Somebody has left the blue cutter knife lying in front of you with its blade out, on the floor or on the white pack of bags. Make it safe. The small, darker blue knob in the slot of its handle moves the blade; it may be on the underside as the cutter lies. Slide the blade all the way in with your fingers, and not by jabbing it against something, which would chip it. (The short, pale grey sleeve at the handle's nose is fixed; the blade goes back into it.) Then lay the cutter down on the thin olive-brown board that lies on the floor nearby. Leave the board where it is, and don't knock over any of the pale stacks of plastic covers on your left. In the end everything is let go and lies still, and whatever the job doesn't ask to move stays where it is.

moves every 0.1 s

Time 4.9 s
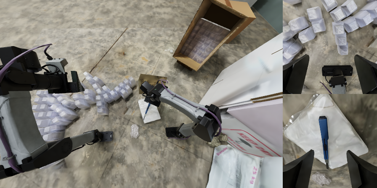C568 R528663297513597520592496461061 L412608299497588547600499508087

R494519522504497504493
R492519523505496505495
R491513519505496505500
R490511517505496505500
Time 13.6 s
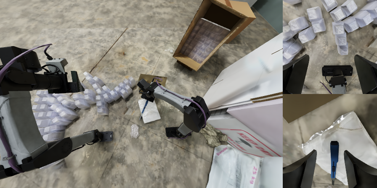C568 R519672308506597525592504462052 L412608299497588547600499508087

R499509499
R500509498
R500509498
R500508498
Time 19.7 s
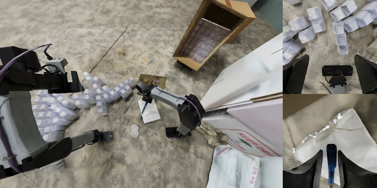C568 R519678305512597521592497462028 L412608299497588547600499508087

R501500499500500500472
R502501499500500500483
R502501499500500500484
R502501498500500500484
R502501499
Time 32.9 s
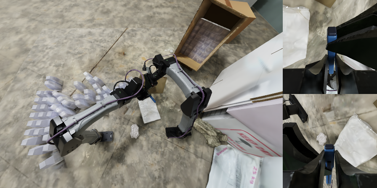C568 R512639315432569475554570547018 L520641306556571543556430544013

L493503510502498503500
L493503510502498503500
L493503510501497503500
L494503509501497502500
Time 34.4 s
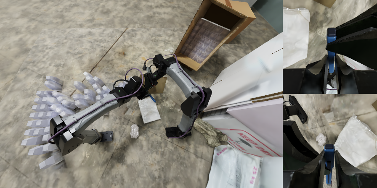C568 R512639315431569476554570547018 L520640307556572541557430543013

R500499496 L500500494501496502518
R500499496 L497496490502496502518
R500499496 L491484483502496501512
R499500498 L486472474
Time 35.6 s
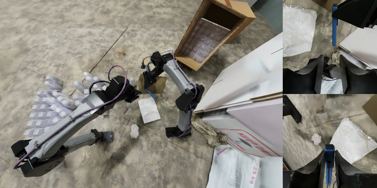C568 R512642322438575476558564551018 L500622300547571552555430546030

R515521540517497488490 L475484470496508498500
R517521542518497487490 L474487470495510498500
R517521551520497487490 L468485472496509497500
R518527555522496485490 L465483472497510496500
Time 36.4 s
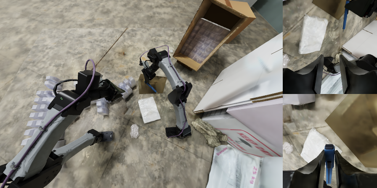C568 R516653339454588490563540566018 L476618299544574551555433549030

R521534551521497484490 L496490473498512495500
R519538554522497484490 L502489474499511494500
R516541557523497484490 L509488474499511494500
R513541557523497485490 L513488475499511494500
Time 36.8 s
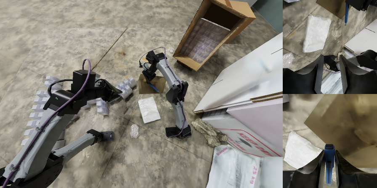C568 R520664345467594495566527571018 L473618298545575549557434549030

R513540555522497485490 L513488476499510494500
R511536551521497487490 L512488478499509494500
R508530547520496488490 L512489478499509494500
R506524544519496490490 L511490481500508494500
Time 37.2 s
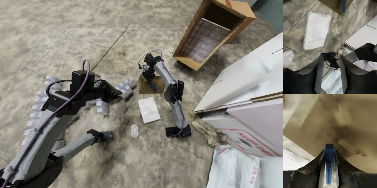C568 R522673351476597501565515574018 L473616296548574548557433547030

R506519538517497492490 L509492486500506495500
R506517535515498494490 L507496491499504497500
R505514533515499495490 L505501495
R505515530513499496490 L502502499
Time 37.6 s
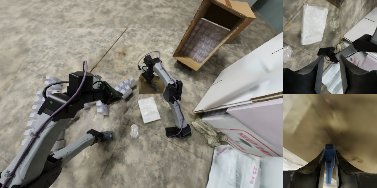C568 R522678353478598503565512575018 L475614293553572545556430545030

R505515528513499496490 L501502501
R504510529513499496490 L500502502
R504509529513499496490 L500502502
R503507530514499497490 L500502502
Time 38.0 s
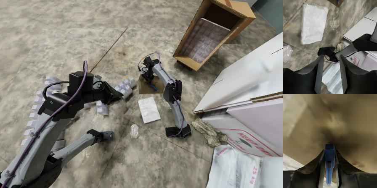C568 R522681353479598503565511575018 L475614293553572545556430545030

R503508529514499497490 L500502502
R504507528513499497490 L500502502
R504502528513499497490 L500502502
R504501527513499497490 L499502502
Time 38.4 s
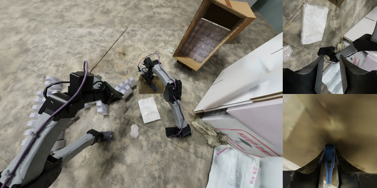C568 R522683353479598503565511575018 L475615293553572545556431545030

R504501527513499497490
R504501527513499497490
R504501527513499497490
R504501527513499497490
R504501527513499497490
R503500513506500498490
R501499499500500500490
R501499500500500500532
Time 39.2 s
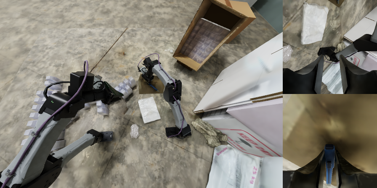C568 R522683353479598503564511576019 L475615293553572545556431545030

R501499502501500499532
R502499503501500499527
R506501509504501498500
R506501510504501498500
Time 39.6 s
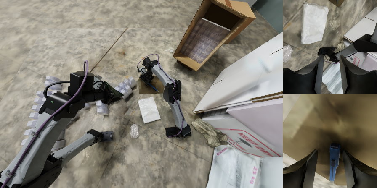C568 R521682351478598501564514576048 L475615293553572545556431545030

R506501510504501498500
R505501509504500498500
R505491508504500498500
R505481507503500498500
R508464505505500498509
R509450501506500499509
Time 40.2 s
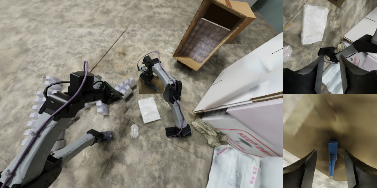C568 R521678352479598504564511576054 L475615293552572545557431545030

R516447492506500498512
R519434489508500498507
R519429490511500499507
R518433492512500500500
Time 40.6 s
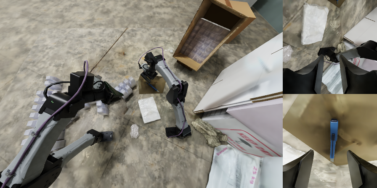C568 R525664349481598508564506577064 L475615293552572545557431545030

R516452492509500500500
R513468494506500499500
R509481499504500499500
R506486501504499499500
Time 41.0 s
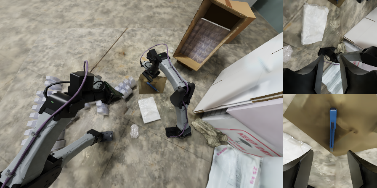C568 R528656347481597512564503577065 L475615293552572545557431545030

R505486501503499500500
R505486501503499500500
R504486501503500500500
R504486502504500501500
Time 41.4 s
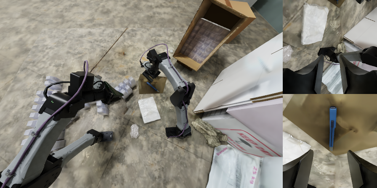C568 R528656346482598511564503577065 L475615293552572545557431545030

R503486502504500501500
R502487502504500501500
R500491502
R499498501
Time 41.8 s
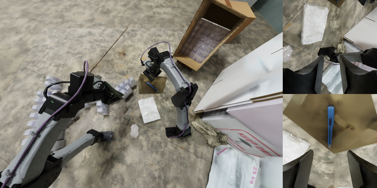C568 R529652347481597515564501577065 L475615293552572545557431545030

R499502501
R499503501
R499503501
R499503501
R499503500
R499503500
R499502500
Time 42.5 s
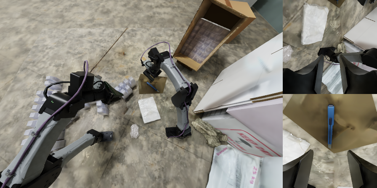C568 R529653346481597514564501577065 L475615293552572545557431545030

hold
hold
hold
hold
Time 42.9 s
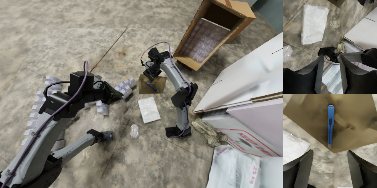C568 R529653346481597514564501577065 L475615293552572545557431545030

hold
hold
hold
hold
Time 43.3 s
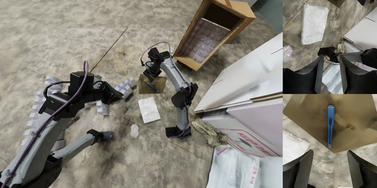C568 R529653346481597514564501577065 L475615293552572545557431545030

hold
hold
hold
hold
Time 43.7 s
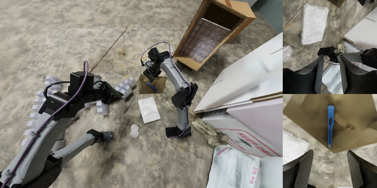C568 R529653346481597514564501577065 L475615293552572545557431545030

done
